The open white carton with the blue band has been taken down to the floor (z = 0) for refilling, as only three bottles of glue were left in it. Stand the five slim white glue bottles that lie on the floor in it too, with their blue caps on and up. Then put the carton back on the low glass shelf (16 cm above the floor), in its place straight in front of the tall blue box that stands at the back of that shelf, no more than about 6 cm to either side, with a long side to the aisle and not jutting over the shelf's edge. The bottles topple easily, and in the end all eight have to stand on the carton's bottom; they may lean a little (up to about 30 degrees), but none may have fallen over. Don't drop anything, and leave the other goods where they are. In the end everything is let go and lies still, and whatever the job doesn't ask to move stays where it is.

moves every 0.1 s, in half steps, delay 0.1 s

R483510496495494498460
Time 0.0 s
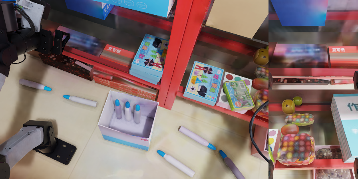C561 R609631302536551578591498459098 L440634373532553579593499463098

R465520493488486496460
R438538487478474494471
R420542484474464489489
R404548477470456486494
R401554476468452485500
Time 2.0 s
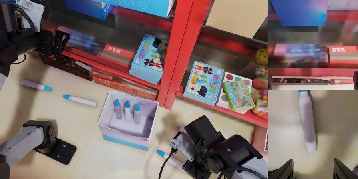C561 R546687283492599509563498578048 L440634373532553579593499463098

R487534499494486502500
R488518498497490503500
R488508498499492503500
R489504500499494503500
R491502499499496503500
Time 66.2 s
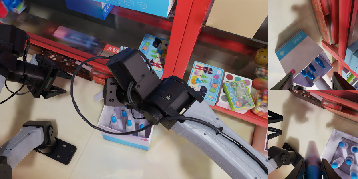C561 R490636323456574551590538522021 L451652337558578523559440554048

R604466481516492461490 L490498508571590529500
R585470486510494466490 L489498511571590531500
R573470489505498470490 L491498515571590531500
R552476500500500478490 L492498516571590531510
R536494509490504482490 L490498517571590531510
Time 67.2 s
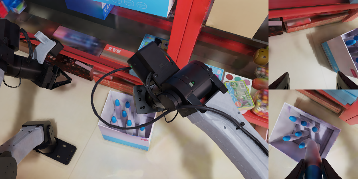C561 R509641318482591538597511521021 L447652342556578529572472436057

R504500505 L501498508544558517500
R506494504 L502496506535544511500
R504494505 L504494505526534506500
R504492505 L505496502518522501500
R504492505 L507496501510514498500
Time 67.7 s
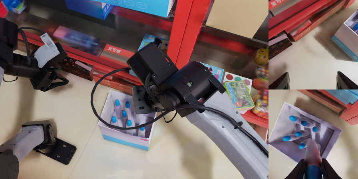C561 R509642318482591538597511521021 L445652344555578530551496414057

R506494504 L508496499505508496500
R503494503 L508496499504506494500
R504494498 L507496497502504495500
R501494497 L507496497502504495500
R501494497 L506496498502502495500
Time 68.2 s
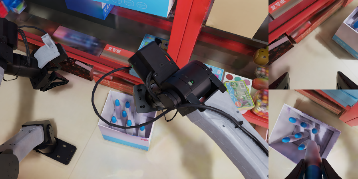C561 R510641319481590538597511521021 L445652344556577530548499412057

R501496497 L504498498
hold
hold
hold
L499504498
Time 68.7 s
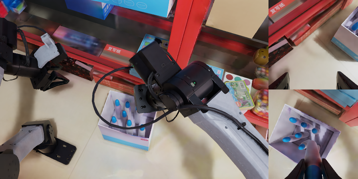C561 R510641318481590539597511521021 L446652345558576530547499412057

L499504498
L500504500
L500506500
L499504498
L499504498
L499504498
L499504498
hold
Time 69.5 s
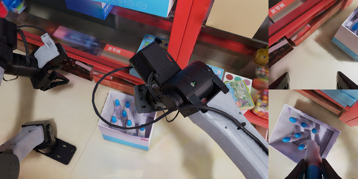C561 R510641318481590539597511521021 L446652345558576530547499412057

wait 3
R491514504498496494490
R481530506495490487490
R474556511493484479490
R466580516490478472490
R471598514491478473490
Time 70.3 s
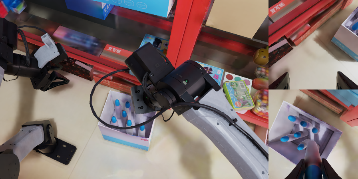C561 R507647319484592535596507526021 L446652345558576530547499412057

R479610513495482476490
R494614507496488480490
R500614500496492484490
R504600498497496488490
R505586496499496492490
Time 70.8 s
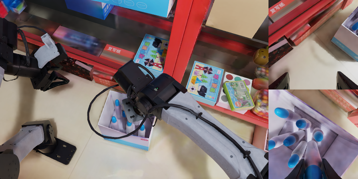C561 R505669321489595530594500533021 L446652345558576530547499412057

R503566497502498495490
R505556496
R505542496
R503534497
R502524499
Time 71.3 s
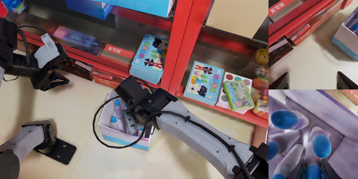C561 R505681320490595530594500533021 L446652345558576530547499412057

R499524503
R499524503500498494490
R500524500500498494490
R500524500499498492490 L507500495498498501465
R500524500499498492490 L512502488497494503465
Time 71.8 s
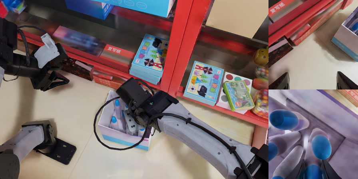C561 R505681321488594532594500533021 L446652345558576530547499412040

R500524500497498493490 L525502481495486504483
R500524500497498493490 L531502476495480504500
R500522500497498493514 L531504474491470504500
R502522499498498494507 L528506473486462504500
R502522499498500494505 L525510477486458504500
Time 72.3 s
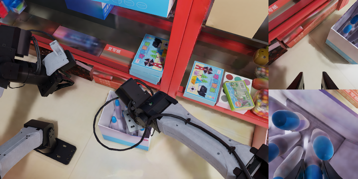C561 R504683321489594532594499534030 L454652337555577531549501413023

R509508496 L520510481488452503500
R504498500 L518508486490448502500
R498488505 L518506490494446500500
R496472510 L518504492499444498500
R494454511 L521504493503444497500
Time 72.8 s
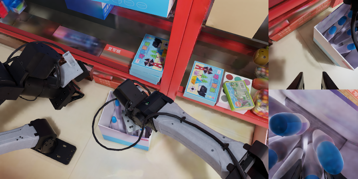C561 R504684321492595530594497535028 L461654328549581532560496420023

R492428512 L524504496505442496500
R491404515508502508500 L524506496507440495500
R486390519514502514530 L526504494510440494500
R486390519517502515530 L531500491514440488500
R500396511520502516515 L536498492519438483500
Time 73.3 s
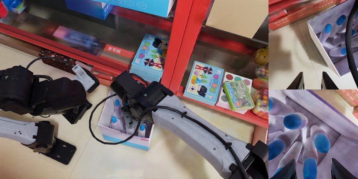C561 R505675321495596528594495535057 L467659321535583543576501435023

R510394504523502519500 L539496490521440478500
R532394493526504520500 L538494497522440474500
R553396482527504519500 L538494502523444471500
R575414473527504517500 L531498513523450471500
R590428471526504515500 L528502521521458472500
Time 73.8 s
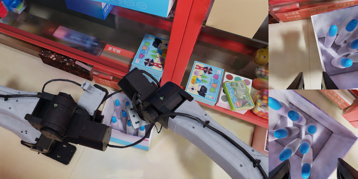C561 R511663317489592538594497534057 L472666319518577561593508463023

R605438465525506513500 L523504523516472476500
R609440461527504513500 L515510522513484484500
R611446459529504512500 L511504517511492489500
R606450458529504512500 L508498514508496494500
R594458461526502511500 L508492510508498494500
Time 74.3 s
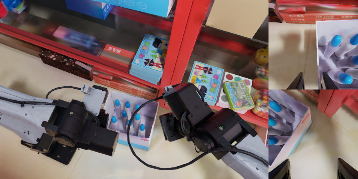C561 R534658308488586549596498528057 L474668321516573566597503474023

R581462464524500512500 L508494510508500494500
R561466470520498511500 L509492507508500494500
R549468473517498510500 L508492508508500494500
R532472478515496509500 L507492506507500497500
R520476481514496507500 L506494504
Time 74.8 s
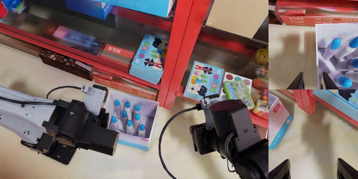C561 R550655303488580558597497524057 L474668322517571568597502474023

R507480486509494507500 L504498500
R501480491508496508500
R498480494508496508500
R498480494508498508500
R498478494508498508500
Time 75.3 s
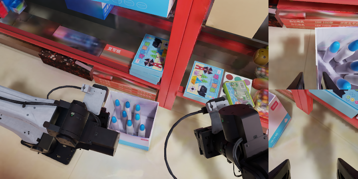C561 R551655302487580559597497525057 L475667323517570569597502475023

R498478494508498508500
R498480496508498508500
R497486499504498505500
R498490501
R499492503
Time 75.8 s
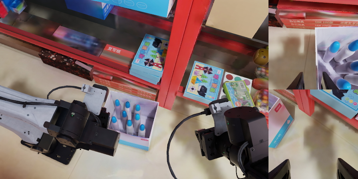C561 R551653301484578561597499526057 L475667323517570569597502475023

R499494503
R499494503
R499494503
R499494503
R499492503
R501492502
R501494502
hold
